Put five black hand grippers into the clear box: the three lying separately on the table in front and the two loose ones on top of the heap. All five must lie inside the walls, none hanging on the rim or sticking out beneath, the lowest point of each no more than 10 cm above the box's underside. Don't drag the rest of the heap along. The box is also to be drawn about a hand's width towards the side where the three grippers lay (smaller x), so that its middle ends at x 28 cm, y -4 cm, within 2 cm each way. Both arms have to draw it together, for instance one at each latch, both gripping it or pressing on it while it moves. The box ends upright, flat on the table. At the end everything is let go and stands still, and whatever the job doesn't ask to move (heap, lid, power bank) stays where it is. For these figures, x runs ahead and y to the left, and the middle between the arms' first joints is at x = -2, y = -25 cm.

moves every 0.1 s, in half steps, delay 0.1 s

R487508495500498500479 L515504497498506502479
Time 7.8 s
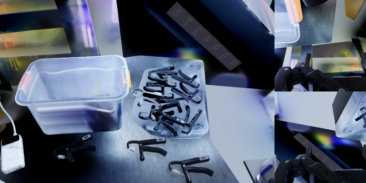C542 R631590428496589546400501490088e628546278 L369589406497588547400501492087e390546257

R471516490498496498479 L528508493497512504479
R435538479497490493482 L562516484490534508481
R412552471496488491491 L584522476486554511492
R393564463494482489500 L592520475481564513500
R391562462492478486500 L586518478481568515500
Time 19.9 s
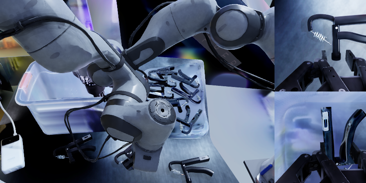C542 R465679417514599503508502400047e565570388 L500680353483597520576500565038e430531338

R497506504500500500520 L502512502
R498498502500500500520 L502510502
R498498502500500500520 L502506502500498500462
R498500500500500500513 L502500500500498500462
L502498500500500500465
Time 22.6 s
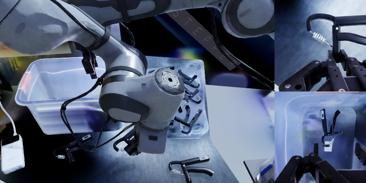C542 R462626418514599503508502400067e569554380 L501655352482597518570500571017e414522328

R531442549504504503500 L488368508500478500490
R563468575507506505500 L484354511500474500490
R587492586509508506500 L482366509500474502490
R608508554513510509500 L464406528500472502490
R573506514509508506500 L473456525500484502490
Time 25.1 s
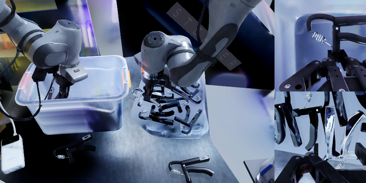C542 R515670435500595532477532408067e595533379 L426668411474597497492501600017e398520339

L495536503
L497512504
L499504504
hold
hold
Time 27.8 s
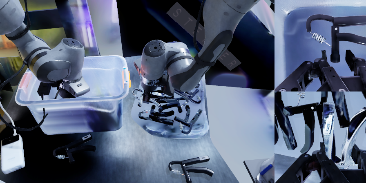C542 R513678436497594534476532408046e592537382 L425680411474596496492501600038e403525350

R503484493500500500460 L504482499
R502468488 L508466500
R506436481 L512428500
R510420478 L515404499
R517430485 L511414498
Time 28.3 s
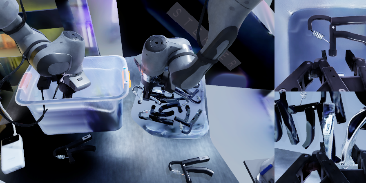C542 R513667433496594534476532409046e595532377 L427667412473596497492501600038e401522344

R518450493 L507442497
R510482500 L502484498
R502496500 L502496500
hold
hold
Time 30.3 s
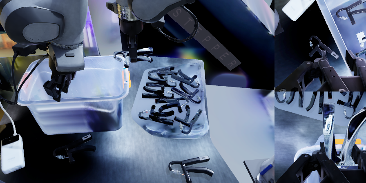C542 R490617424505599510507509401046e595529366 L443622370471595509545505589038e372522298

R364500465486486489490 L524588407497562504500
R385524473489490492490 L517620436495558503500
R400546480493492493490 L517628456497554504500
R441590490496496497490 L509634477498542502500
R472614497 L503634486500532502500
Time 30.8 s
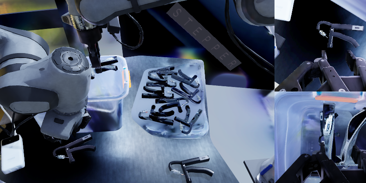C542 R462628416511599501516499401046e572550380 L447651353475595521583510554038e373521302

R501630504 L493614503500516500500
R507630503 L491594513
R508610500 L493558517
R506592501 L496536511
R506554503 L499514504
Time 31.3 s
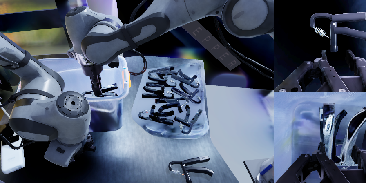C542 R464660416510599501516499401046e568558383 L444672354476595522587511548038e393518313

R504534503 L502504502
R500510500
hold
hold
hold
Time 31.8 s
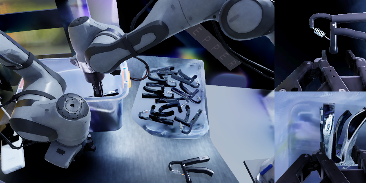C542 R464664417510599501516500401046e567560384 L444673354476595522587510548038e395518315

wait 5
R500506500 L498506502
R498512500 L495510503
R498516500500500502490 L495512505
R496516499 L495512505
R498514500499500504490 L495512505
R498512500 L497512504
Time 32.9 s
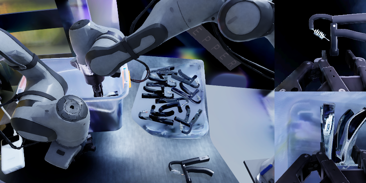C542 R463667416509600501516500401046e567561384 L443676355476595522587510548038e398518318

R500514500 L497512504
R500514500500500502490 L497512506
R496514499 L495512505
R500514500 L497512504
R500514500 L497512504
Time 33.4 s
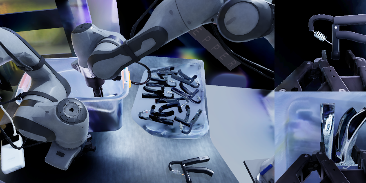C542 R463670416507600501516500401046e567562385 L442679356476595522587510548038e401518322

R500512500 L497510504
R498506500500500502520 L497510504
R498500500500500500520 L497508504
R500498500500500500520 L500504502500500500462
R502500498498500500513 L500500502500500500462
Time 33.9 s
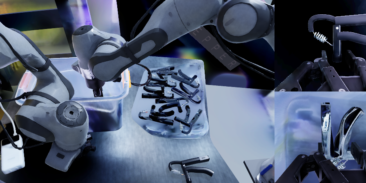C542 R463671417507600501516500401062e567562385 L442681356476595522587510548035e403519325

R502500498498500500505 L500498502500500500466
L498498500500500500476
L498498500500500500483
L498498500500500500483
L500498500500500500483
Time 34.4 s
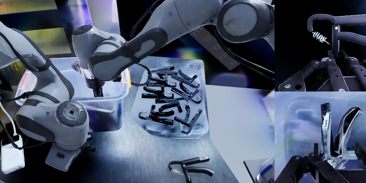C542 R463671416507600501516500401067e567562385 L442681357476595522587510548017e402519324

R500484500 L505482497
R498466500 L509466494
R496422499 L511438484
R496394499 L513424474
R498408500 L510434471
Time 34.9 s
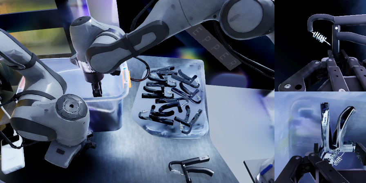C542 R462657416507600501516500401067e568559384 L445670354477595523587510548017e394518314

R500442500 L503454476
R500486500 L498486487
L499498496
hold
hold
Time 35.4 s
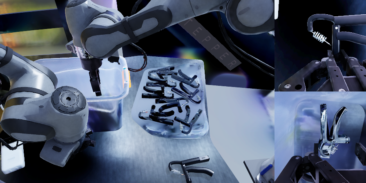C542 R462650416507600500516499401067e570554382 L445664350477595522587510548017e381519305

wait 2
R498478500 L502482492
R498456500 L504464480
R507406493 L502414470
R515376485 L498382467
R544380462 L496358479
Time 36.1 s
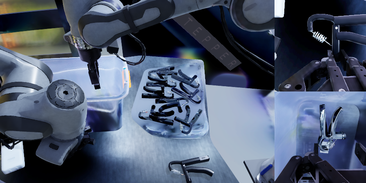C542 R463633415507600501516499401067e575548378 L446649346477595523587509548017e369522300

R568408446 L496360489
R598462427 L496372509
R608488419 L494382519500496502490
R615516412502500500500 L483420558500478502490
R611524414 L476450589500462502490
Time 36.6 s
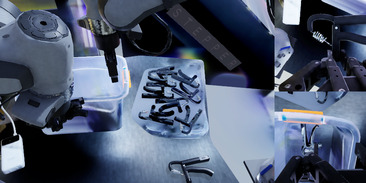C542 R487621396508600500517499401067e593528362 L444618350476595521583509555017e355529294

R608538415 L475484619498442502490
R606546419502502500500 L478496624500430502490
R603556422 L478500622500424502490
R597560423 L477498616500420502490
R594568425500500500500 L477502616500422502490
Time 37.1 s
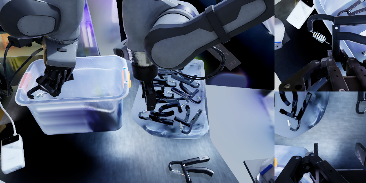C542 R515634374510600501516500401067e611519336 L437616382468595500531510595017e375521302

R592574426 L477510620500424502490
R590576428 L478540614500440502490
R591574428 L479564606498456500490
R585580431 L481600574500478500490
R578588436 L484618550500494500490
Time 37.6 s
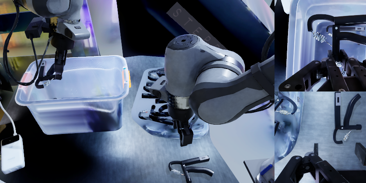C542 R540654355511599501516500401067e620519323 L430630410471594484482511598017e392518325

R550594465 L491630517
R523590484 L491628506
R501566496 L492610500
R498542502 L496590501
R495512503 L498552502
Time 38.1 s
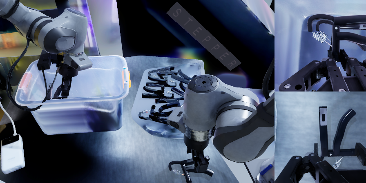C542 R548673350510600500516499401067e614519328 L427661412471594484482511598017e399521342

R496502499 L498532502
L498510500
hold
hold
hold
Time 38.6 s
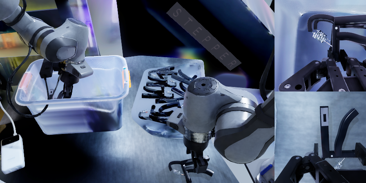C542 R548674350510600501516500401067e612519330 L427666412471594484482511598017e401523346

hold
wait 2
R500506502 L500504500
R500512502 L500510500502500502490
R500514500 L500514500
R500514500 L502516500
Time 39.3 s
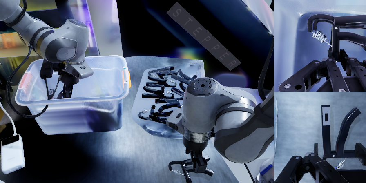C542 R548675350510600501516500401067e610519332 L427667412470594485482510598017e402523347

R500514502 L502514500502500502490
R500514500 L500512502
R500514500 L502514500
R500514500 L500514500
R500512500 L500512502502500502490
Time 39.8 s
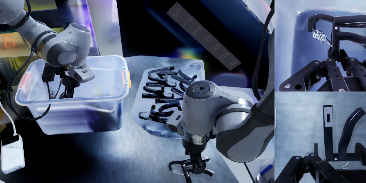C542 R548678351510600502516500401067e606519338 L427670412469594486482509598017e403524349

R500514498 L500514502
R500514498 L502516500
R501514496 L500514500
R498510498 L500512502
R498508500 L500512502
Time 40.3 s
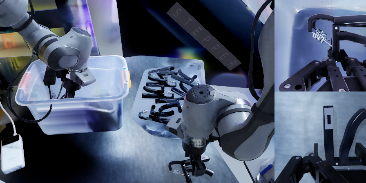C542 R548681351510600501516500401067e603520343 L427673412468594486482508598017e404525351

R500506498 L500514502
R500504498500500500460 L500514502
R498500500500498500460 L500514502
R498498500500498498460 L502512502
R500498498500500498460 L502514502
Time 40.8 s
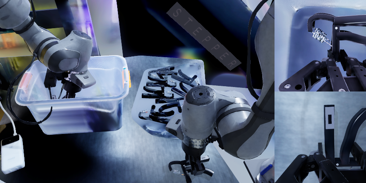C542 R548682351510599502517500401047e602520346 L427676412468594486482508598017e405526353

R500500498500500500460 L500516502
R501500496500500500460 L500518502
R500500500500500500460 L500500500
L500500500
hold
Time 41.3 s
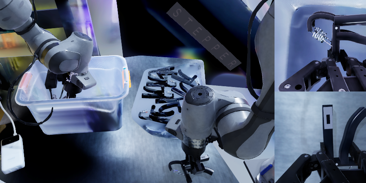C542 R548682351510599502517500401046e602520345 L427676412468594487482508598017e405527353

hold
hold
L500500500500500500539
L500498500500500500539
L502498500500500500539
L502496500500500500529
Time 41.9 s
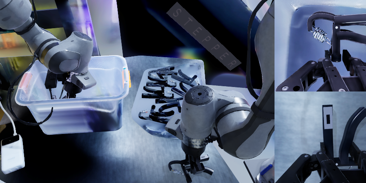C542 R548682351510599502516500401046e604520343 L427676412468594487482508598037e405526352

R498484498 L506484501500500500520
R496466497 L510472502500500500510
R492436500 L515436505
R487420502 L517408505
R484434507 L512414502
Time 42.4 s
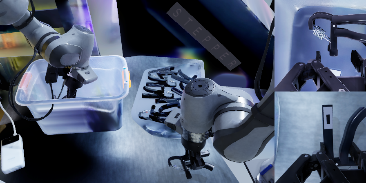C542 R546670352510599503517501401046e611519331 L430665413468594487482507598057e403524348

R484458511 L508442500
R492488509 L504486499
R497496504 L502496500
hold
hold
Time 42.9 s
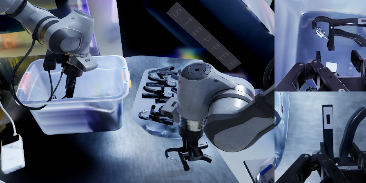C542 R544665353510599502517500401046e619519323 L431657413468594487482508598057e400521341

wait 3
R490484508 L504480501
R478468516500502500490 L506458503
R455430534 L511410504
R440406547498504500490 L516380503
R430390556498506498490 L511372508
R433394552498504498490 L503386515
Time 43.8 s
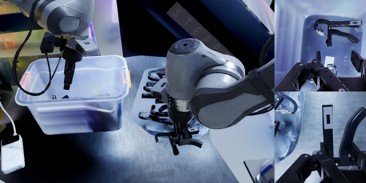C542 R531646362509600502513501401046e619519323 L433634415468594487482507598057e396519334

R426402555498506498490 L476430540502502490500
R421408558498506498490 L456456561504504480500
R412422566498506498490 L425496579509506463500
R407430571498506498490 L422516587514508452500
R400448574498506498490 L426528577515508454500
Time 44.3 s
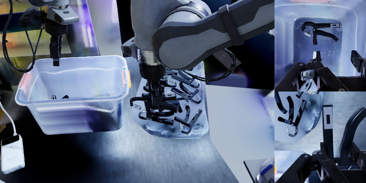C542 R510624379509600502508501400046e609520337 L420624432492600494488505599057e391518329

R395458577498506498490 L438524567511506463500
R391476579498506498490 L468514547507504477500
R390486582500506498490 L477512534505504487500
R388494582 L491504517503502494500
R388496582500504498490 L497500507
